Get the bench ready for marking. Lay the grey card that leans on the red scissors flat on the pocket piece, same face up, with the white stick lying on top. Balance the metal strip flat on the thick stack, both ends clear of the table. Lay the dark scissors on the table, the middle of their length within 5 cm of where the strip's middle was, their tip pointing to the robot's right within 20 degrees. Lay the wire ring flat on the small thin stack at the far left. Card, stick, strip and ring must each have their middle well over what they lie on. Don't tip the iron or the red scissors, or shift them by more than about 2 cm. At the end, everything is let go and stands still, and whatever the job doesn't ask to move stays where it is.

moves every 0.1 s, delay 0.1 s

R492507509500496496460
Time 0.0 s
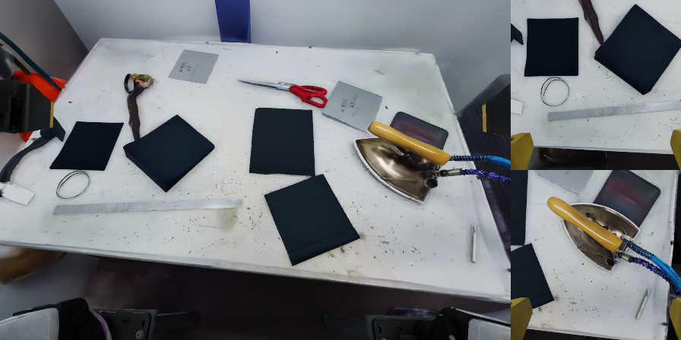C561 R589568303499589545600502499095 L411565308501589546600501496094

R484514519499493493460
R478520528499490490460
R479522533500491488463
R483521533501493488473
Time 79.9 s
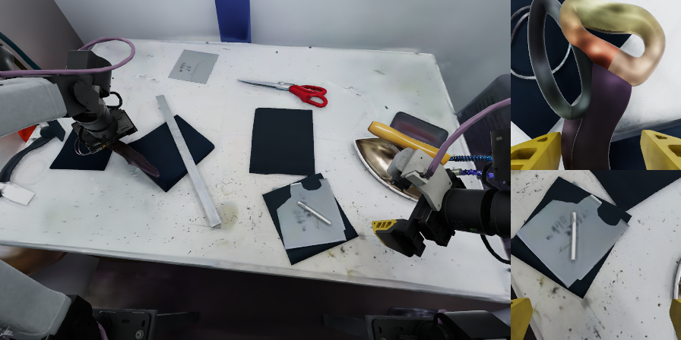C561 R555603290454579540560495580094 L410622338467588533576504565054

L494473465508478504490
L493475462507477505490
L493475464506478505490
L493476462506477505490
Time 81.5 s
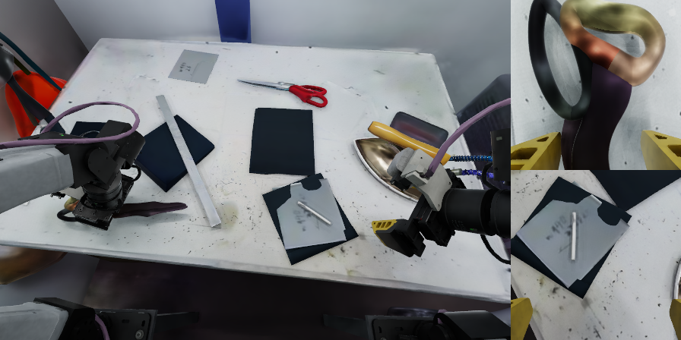C561 R555603290454579540560495580094 L416628297453588507522504598054

L497504505503498507490
L497502504503499507490
L496500502502499507490
L495499501501499507490
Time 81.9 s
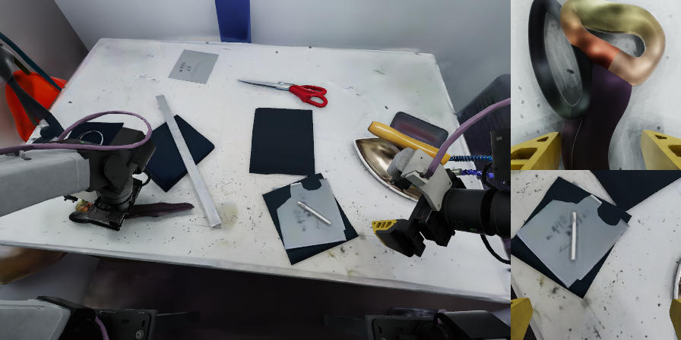C561 R555603290454579540560495580094 L419634299453588508520501598054

L494497501501499507490
L496499501500500506490
L498500500500500506490
L498499500499500505490
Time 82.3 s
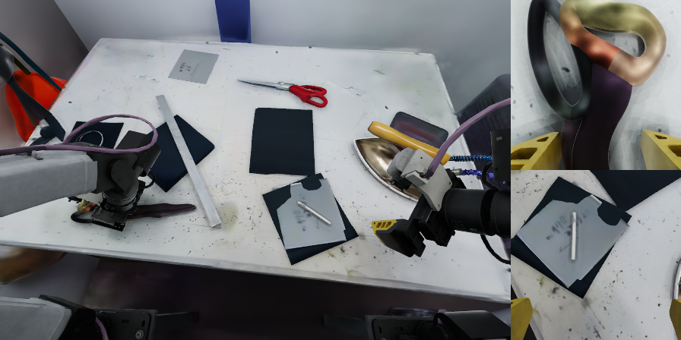C561 R555603290454579540560495580094 L419635299450586509520501598054

L498499500500500504490
L499499500
L499499500499500503514
L498499499498500503513
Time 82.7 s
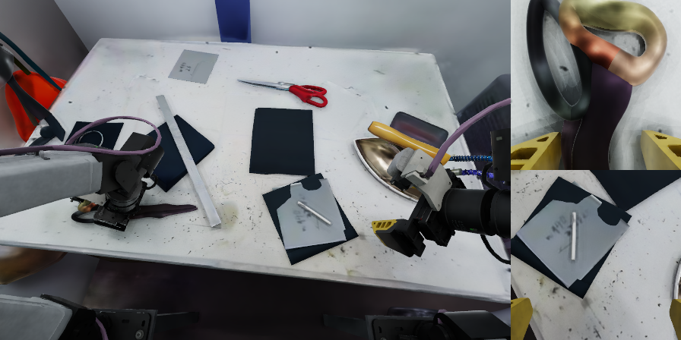C561 R555603290454579540560495580094 L419635300449585510520501598054

L498499498498500503512
L497499496497500502500
L497499496497500502500
L498499496497500502500
L498499496497500502500
L498499496497500502500
L497499496497500502500
L498499496497500502500
L497499496497500502500
L497499496497500502500
L498499496497500502500
L498499496497500502500
L503490494497500502500
L509480493497500502500
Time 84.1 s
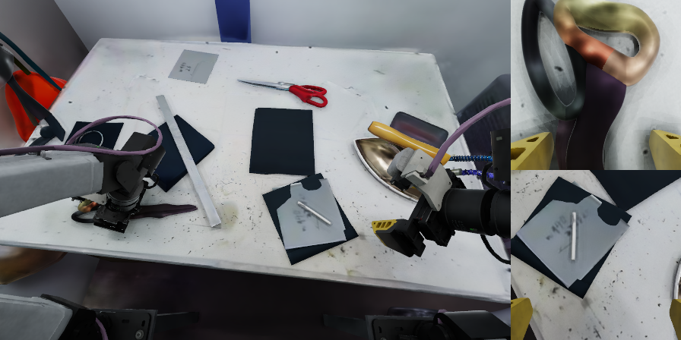C561 R555603290454579540560495580094 L419635300449585511520499598066

L511468492497500502529
L509458491497499502529
L497449486498498502515
L487444481497498502500
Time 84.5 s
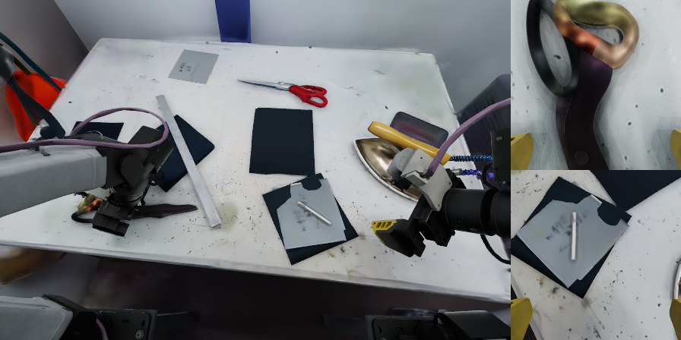C561 R555603290454579540560495580094 L424627301449585513521498598094

L479442478495499502500
L474441477494499503500
L474447478493500503500
L477454477492502503500
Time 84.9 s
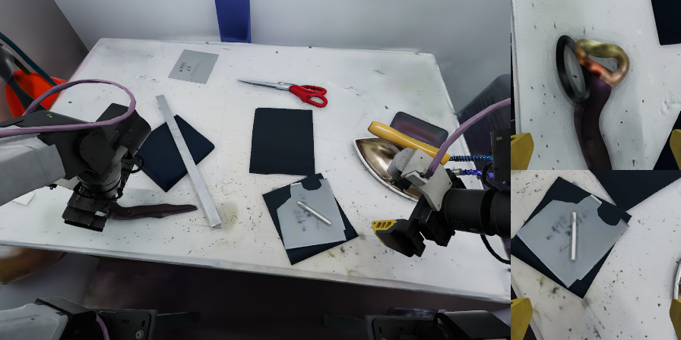C561 R555603290454579540560495580094 L419613299449585514518495598094

L484469480492503503500
L489480483493503503500
L493488487494503503500
L494489490495502502500
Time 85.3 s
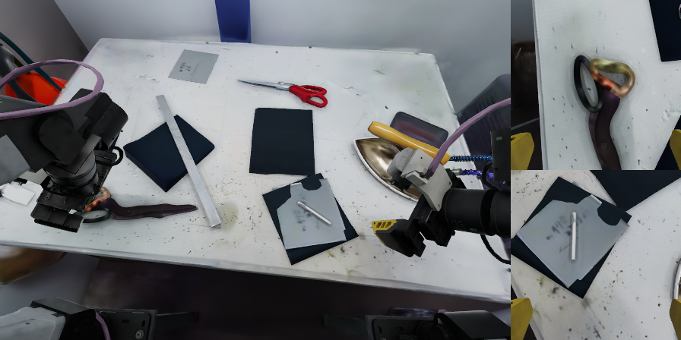C561 R555603290454579540560495580094 L416606296449585511519499598094

L495489491496502502500
L495489492497501502500
L496490493
L496493495
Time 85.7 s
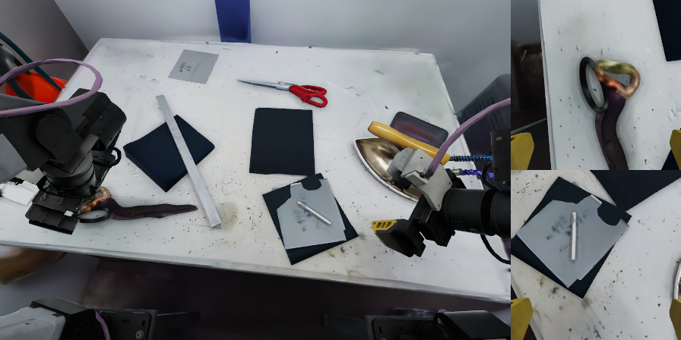C561 R555603290454579540560495580094 L415604295448585510520501598094

L497496497
L498499499
hold
hold
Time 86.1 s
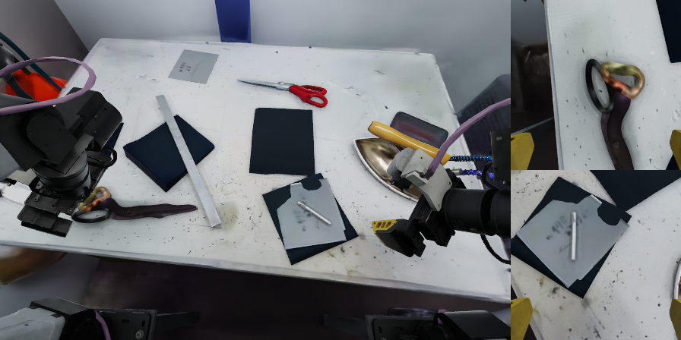C561 R555603290454579540560495580094 L415603294448585509520502598094

hold
hold
hold
hold
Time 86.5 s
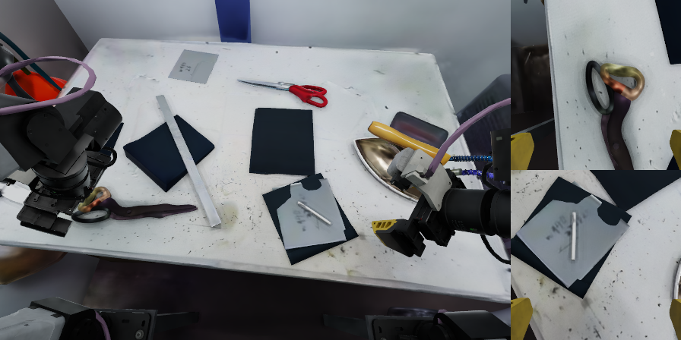C561 R555603290454579540560495580094 L414603294447585509520502598094

hold
hold
hold
hold
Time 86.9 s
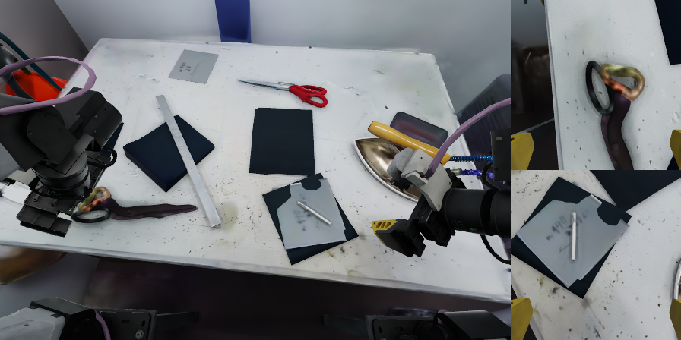C561 R555603290454579540560495580094 L414603294447585509520502598094

hold
hold
hold
hold
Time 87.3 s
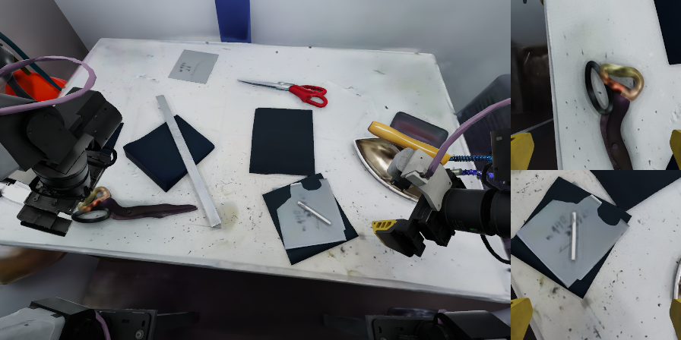C561 R555603290454579540560495580094 L414603294447585509520502598094

hold
hold
hold
hold
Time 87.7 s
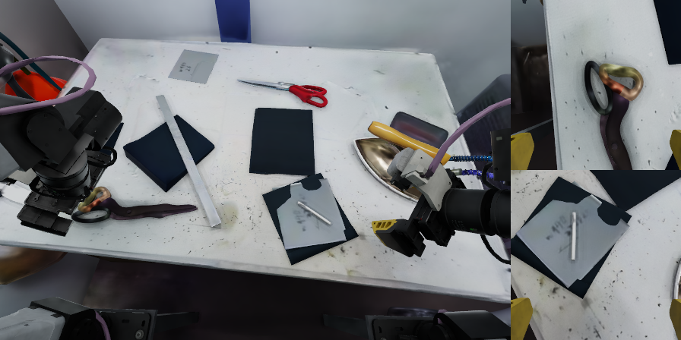C561 R555603290454579540560495580094 L414603294447585509520502598094

done
